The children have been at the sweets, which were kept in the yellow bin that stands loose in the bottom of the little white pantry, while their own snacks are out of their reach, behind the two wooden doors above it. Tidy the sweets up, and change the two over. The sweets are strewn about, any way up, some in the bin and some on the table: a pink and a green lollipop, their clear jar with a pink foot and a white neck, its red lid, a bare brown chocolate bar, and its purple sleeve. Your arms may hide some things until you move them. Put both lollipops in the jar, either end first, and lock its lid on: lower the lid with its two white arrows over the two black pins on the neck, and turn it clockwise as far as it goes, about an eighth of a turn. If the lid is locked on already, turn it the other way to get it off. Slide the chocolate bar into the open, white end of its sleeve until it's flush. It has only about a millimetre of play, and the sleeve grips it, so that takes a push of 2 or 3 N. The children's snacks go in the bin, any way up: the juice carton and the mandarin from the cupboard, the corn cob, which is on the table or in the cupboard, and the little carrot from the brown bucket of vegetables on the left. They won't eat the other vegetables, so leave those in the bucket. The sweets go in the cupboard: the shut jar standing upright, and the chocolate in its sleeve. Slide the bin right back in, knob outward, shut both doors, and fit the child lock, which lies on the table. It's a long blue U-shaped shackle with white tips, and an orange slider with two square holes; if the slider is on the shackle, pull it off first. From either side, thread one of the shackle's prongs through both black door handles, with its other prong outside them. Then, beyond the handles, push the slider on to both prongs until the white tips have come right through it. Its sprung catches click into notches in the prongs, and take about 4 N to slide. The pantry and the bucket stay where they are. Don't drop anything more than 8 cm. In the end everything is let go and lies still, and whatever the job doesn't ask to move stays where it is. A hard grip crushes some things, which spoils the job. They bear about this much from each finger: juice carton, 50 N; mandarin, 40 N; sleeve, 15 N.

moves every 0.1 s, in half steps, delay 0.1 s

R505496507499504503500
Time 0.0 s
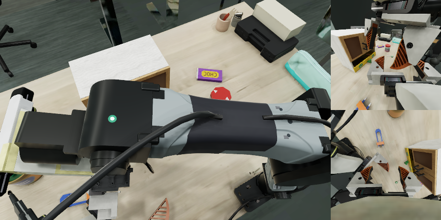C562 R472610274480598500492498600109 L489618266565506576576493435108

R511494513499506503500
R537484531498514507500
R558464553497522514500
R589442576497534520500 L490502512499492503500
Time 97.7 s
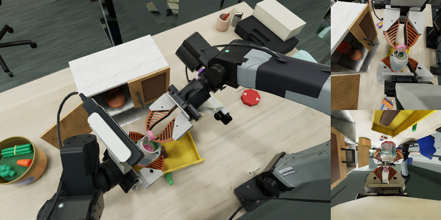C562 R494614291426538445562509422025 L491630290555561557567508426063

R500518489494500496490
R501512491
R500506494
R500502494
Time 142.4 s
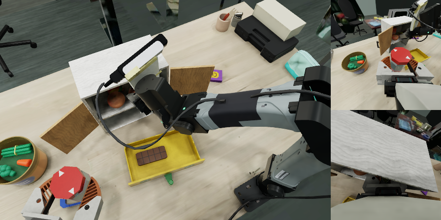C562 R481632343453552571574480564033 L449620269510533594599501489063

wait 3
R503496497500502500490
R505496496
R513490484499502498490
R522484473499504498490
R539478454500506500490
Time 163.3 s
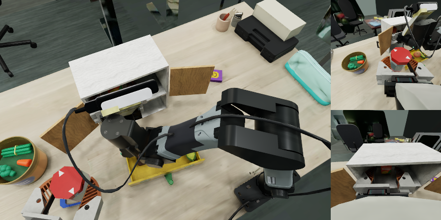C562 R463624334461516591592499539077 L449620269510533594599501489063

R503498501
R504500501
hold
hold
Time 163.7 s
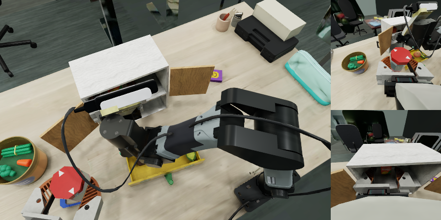C562 R463624335462516591592499538077 L449620269510533594599501489063

hold
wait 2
R496500506
R492500514500496500500
R487500524
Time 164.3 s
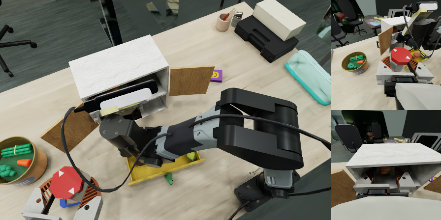C562 R463624335463516592593499538077 L449620269510533594599501489063

R487500535
R484498533
R485496529
R487496517501496502500
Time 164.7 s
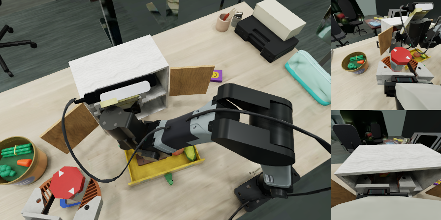C562 R463625341464516592593499537077 L449620269510533594599501489063

R489496510
R491498505
R492496503
R492494503501496502494
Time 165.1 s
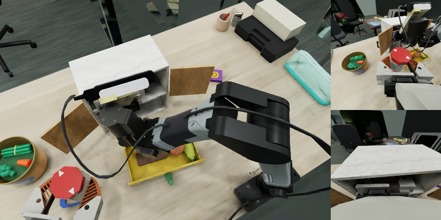C562 R462625342464516592593499537077 L449620269510533594599501489063

R492494503501496502494
R492494503501496502488
R494496502500496500488
R496498501500498500488
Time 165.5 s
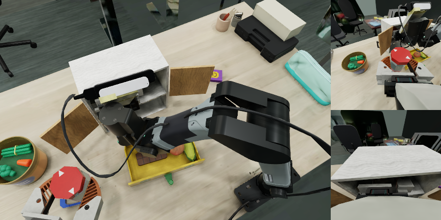C562 R462624342463516592593500538062 L449620269510533594599501489063

R497498499500498500490
R499498498500500500494
R500500500
hold
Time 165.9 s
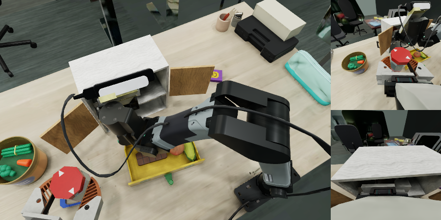C562 R461624342462516591592500538053 L449620269510533594599501489063

hold
hold
R502500499500500500494
R502500499500500500494
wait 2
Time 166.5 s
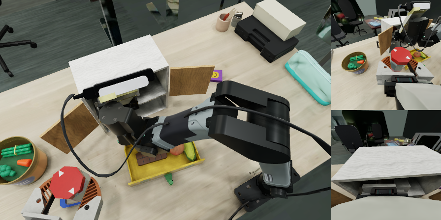C562 R461624342462516591592500538050 L449620269510533594599501489063

hold
R502500499500500500494
R502500499500500500494
R502500499500500500494
R502500499500500500504
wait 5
R504498499
R506496498
R512490487500502500500
R519484476500504500500
R532480454500506500500
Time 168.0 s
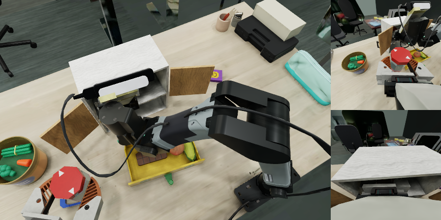C562 R462624341463516591593499538049 L449620269510533594599501489063

R543478436500508500500
R545478420499506503500
R548478415500506506500
R549480414500506506500
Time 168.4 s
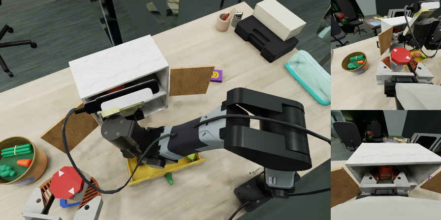C562 R467624330463517591592496538049 L449620269510533594599501489063

R549484414499506504500
R548490421493502498500 L491504503493492498490
R547496425489498493500 L482508509485486495490
R544502439479488489500 L479508518476476492490
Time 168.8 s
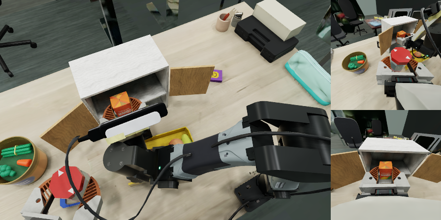C562 R473624317463522590591489540049 L449620269509534594599501490063

R540510451469482484500 L479506525471468489490
R531496469452476486500 L479496531469462490490
R521482475440472488500 L474484535472456493490
R512464481431462491500 L476478539477450496490
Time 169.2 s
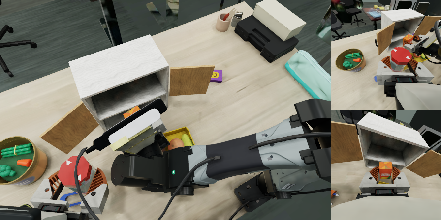C562 R484631311464551578580473554049 L453621275508547588600494494063

R510448486427456493500 L474480539482444496490
R524432483433442497500 L470480541484438497490
R532420478441430502500 L466476542489432500490
R559420470458422509500 L468468546497426503490
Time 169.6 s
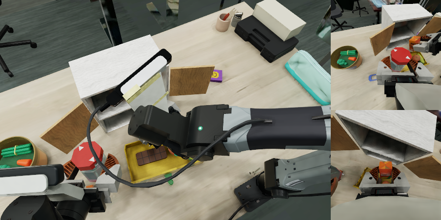C562 R494627314460579546567491574049 L459621283499558581599491508063

R575420466476418515500 L472464546505422507490
R596448459492420514500 L477460549513414512490
R614490450503422508500 L485454552523408515490
R617532447506430498500 L496452555535406519490
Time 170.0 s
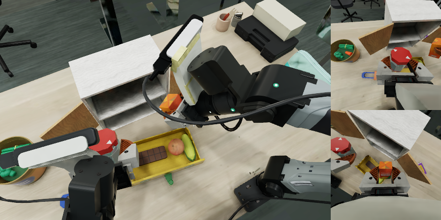C562 R513619315447581525544501590049 L467623291479564574595495531063

R607546450507436495500 L503450556545406524490
R585538465506446498500 L513450559553416530490
R566530478503454501500 L520452561559428534490
R538512495502470506500 L509456565554446531490
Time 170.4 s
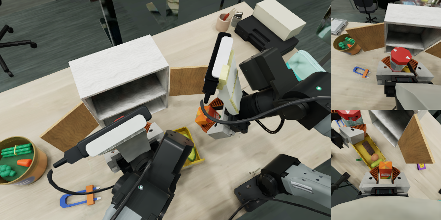C562 R534627312450586514527500596049 L477626301449553568581501559063

R518502502501482508500 L497458569546460528490
R499498498498486507500 L474454563534474524490
R492498490496488508500 L459458556523482522490
R489494487496490508500 L443464531511484524490
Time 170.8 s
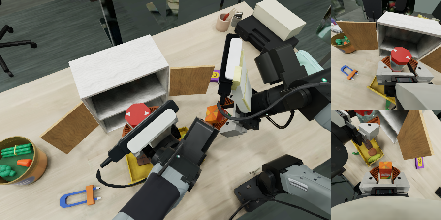C562 R537629314450586512522499598049 L480626312441540570574492567063

R487492488496494508500 L443476512501484525490
R489492487496496508500 L458480501500488523490
R490492489495496508500 L468480499501488521490
R490494491496496506500 L473480495503490520490
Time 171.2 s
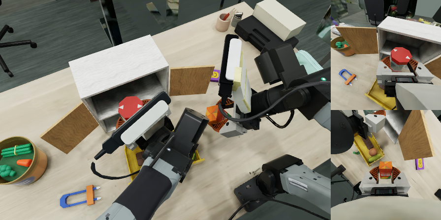C562 R537628313448585511520500598049 L476625315438539569573495568063

R494494494 L473480495502488518490
R495496498 L472480493502488518490
R497496499 L472480493504488518490
L475480494504488518490
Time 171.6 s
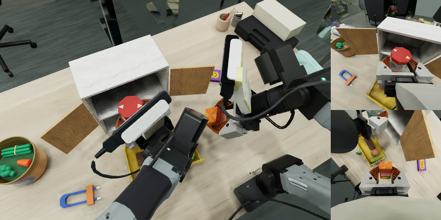C562 R536628312447584509519502598049 L475625315437538568573497569063

L479482495505490513490
R501496502 L486484497503492509490
R501496502 L490486497504494505490
R499496503 L496490499
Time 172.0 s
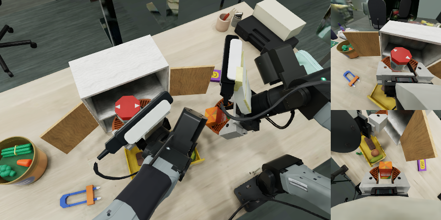C562 R536628312447584509519502598049 L473624314433534566570501571063

R499496504 L501492502
R499496504 L501496502
R499496504
R499496504
